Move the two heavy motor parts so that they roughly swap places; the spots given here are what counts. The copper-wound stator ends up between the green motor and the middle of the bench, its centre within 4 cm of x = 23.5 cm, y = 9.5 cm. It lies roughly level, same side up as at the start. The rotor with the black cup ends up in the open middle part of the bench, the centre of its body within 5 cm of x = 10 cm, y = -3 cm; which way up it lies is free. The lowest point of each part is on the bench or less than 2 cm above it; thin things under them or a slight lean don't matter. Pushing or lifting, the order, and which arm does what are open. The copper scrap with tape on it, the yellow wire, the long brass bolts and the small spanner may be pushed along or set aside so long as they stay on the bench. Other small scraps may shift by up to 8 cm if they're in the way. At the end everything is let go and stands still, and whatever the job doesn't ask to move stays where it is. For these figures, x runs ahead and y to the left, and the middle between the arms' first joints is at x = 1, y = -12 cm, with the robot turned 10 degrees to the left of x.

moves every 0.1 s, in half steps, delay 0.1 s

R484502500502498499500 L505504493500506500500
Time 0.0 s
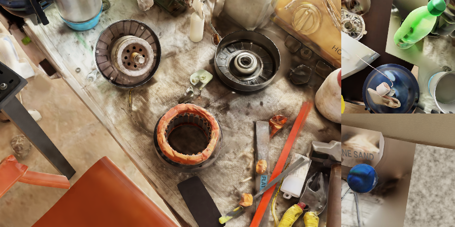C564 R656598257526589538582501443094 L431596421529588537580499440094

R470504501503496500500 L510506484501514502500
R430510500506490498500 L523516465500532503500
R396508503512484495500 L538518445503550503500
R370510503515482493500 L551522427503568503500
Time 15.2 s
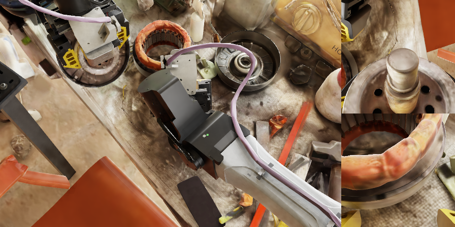C564 R502669347493561579599497511061 L466641344514595472415497448069

R492406462
R493392457
R497408430
R493426407
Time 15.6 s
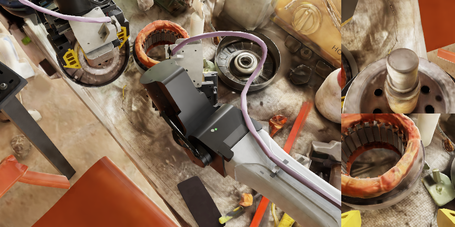C564 R504657344493560580600499510061 L466641344514595472415497448069

R493448376
R490454363
R494456357 L510500490
R495450359502498506500 L519500476
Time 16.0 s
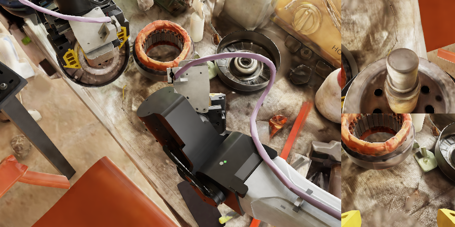C564 R505650326493562578599496511061 L466641344514595472415497448069

R500448362504500507500 L543498452
R505450361 L567492434
R509456363 L592484426502496493490
R510462367 L604480428501492489490
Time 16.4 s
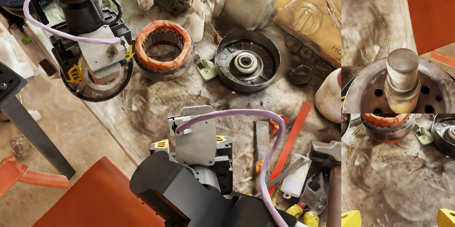C564 R505641302490560580599500513061 L470643334507595470413492451069

R515474384 L607484435503490487490
R521484400496502493500 L605490442504490489490
R524496428495504491500 L605494445505490491490
R524504447495502488500 L606494446506490492490
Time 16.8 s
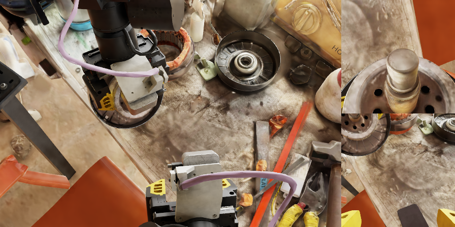C564 R505636288488558581599503513061 L483643324508595469413492451069

R520508465495502488500 L603492449507492489490
R518508475495500488500 L599490450507492489490
R513506479494498489500 L576500463505492491490
R512504480494498489500 L558510476506492492490
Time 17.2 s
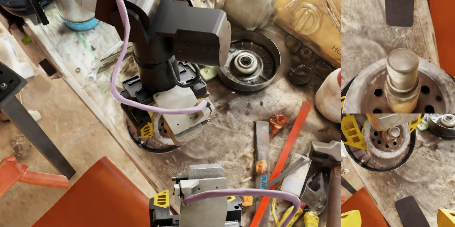C564 R506636285490558581599502511061 L498646313510595469413493450069

R510504481494498489500 L535522492506494492490
R510504481495496491500 L524528504506494492490
R507500484496496493500 L522520505507494489490
R503498487 L521516506505494488490
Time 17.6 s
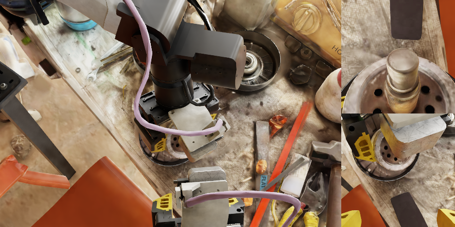C564 R507637284492560580599500511061 L502651311508595470414491450069

R502502493 L519514508504496489490
R500506497 L518514506504496489490
R500506500 L518512506505496491490
R498504501 L515512506505496491490
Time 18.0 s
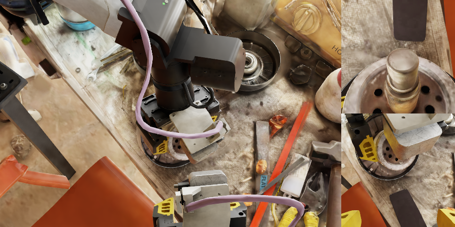C564 R508636282492560579599499511061 L502653311509595470414492449069

R498504501 L514512507505496491490
R498504501 L512512508506496492490
L512512508506496492490
L510512510506496492490
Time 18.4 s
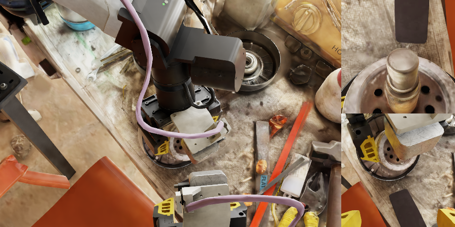C564 R508636282492560579599499511061 L503653310510595470414493449069

L510512510506496492490
L510510510506498495490
L510510510507498496490
L509510508506498498490
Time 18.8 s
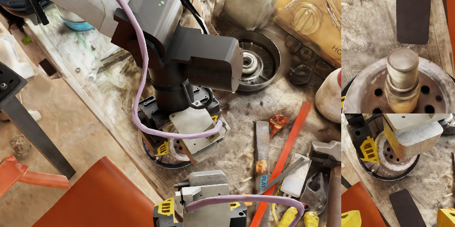C564 R508636282492560579599498511061 L503653310512595470415494448069

L508510506
L508510506
L507510505
L504510505
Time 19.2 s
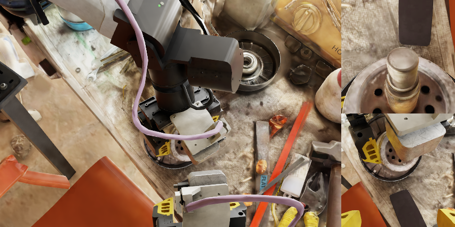C564 R508636283492560579599499512061 L504653310514595470415496448069

L501510504
L500508503
L500508503503502500520
L500508503503502500520
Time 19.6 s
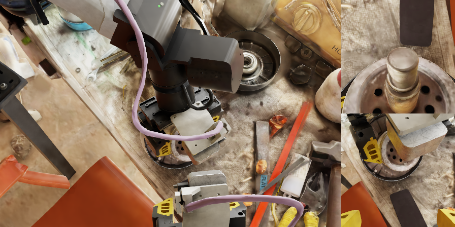C564 R507636282491560579599499512061 L504653310514595471415496448069

L500508503501502502519
L481512502502502512500
L476514502501500514500
L476514502501500514500
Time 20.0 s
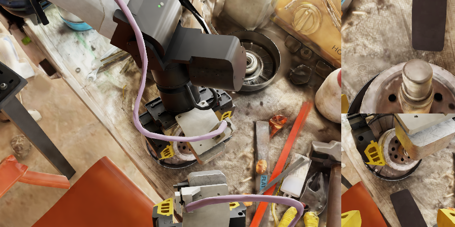C564 R507636282491560579599499512061 L507653310520594472415502448088

L476512502500500513500
L477496506499500511500
L479476509499500508500
L478440518
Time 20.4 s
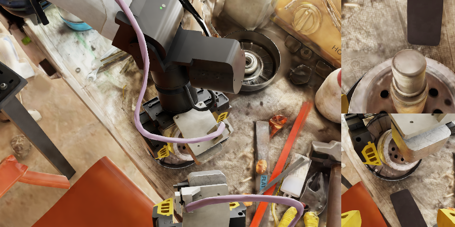C564 R507636282491560579599499512061 L505654311515595473415499448088

L478406526
L473388549
L467380566497498500500
L465404599498494501484
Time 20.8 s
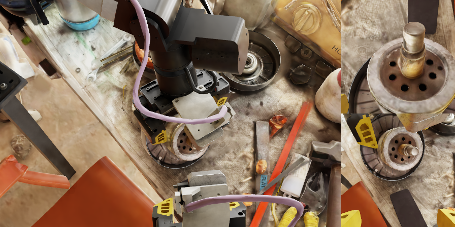C564 R507636282491560579599499512061 L504643318514596475416498446088

L467436620500490503484
L466470635502488506478
L468488638504488507487
L466496629504490507482
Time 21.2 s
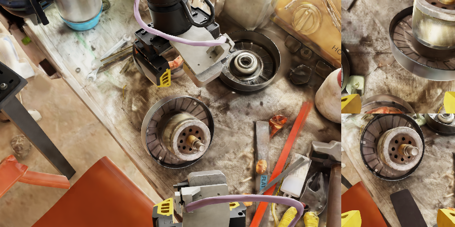C564 R507636282491560579599499512061 L502637340515596478421498438060

L470492621502492506489
L472490601503494503487
L474488581501498502493
L478486552500500500494
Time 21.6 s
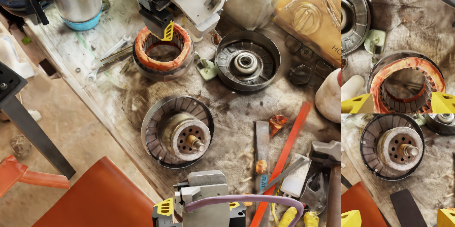C564 R507636282491560579599499512061 L501638359513597481426497432043

L481486534
L485486513
L488486502
L489486496
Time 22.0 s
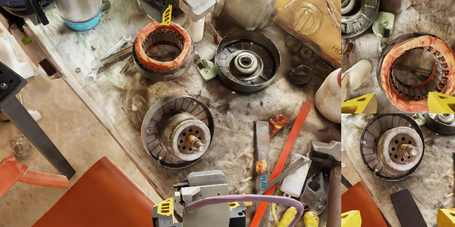C564 R507636282491560579599499512061 L500638364513597481426497433041

L491486495
L491486495
L491486495
L491486495
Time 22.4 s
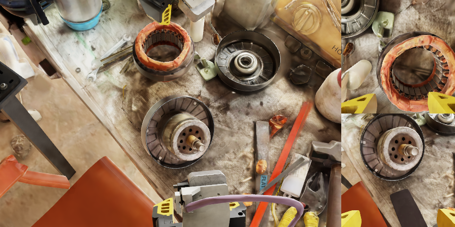C564 R507636282491560579599499512061 L499638364512597481426496433041

L492486496
L495488497
L495494497
L496502498
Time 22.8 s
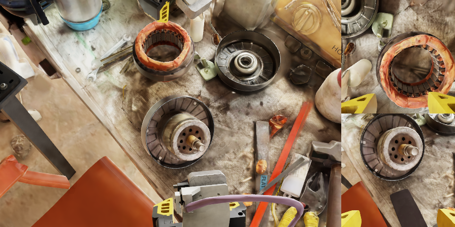C564 R507636282491560579599499512061 L499636363514597481425497433041

L497506500
L500504500
hold
hold
